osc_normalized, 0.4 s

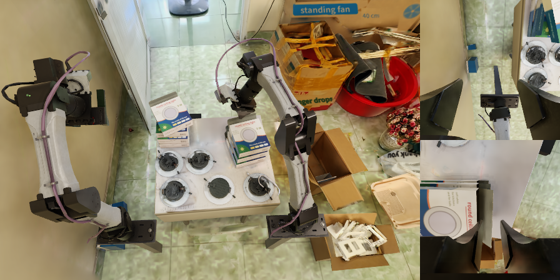R 403 -123 144, -13 48 -86, 97 26 0, 27. L 280 359 305, 49 0 -87, 0 -100 0, 87. Camera -165 -12 962, 49 1 -87, -3 -100 -2

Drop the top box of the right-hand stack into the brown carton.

[-0.006, 0.000, -0.028, -0.003, 0.014, 0.000, 0.37, 0.000, 0.000, 0.000, 0.000, 0.000, 0.000, -1.00]
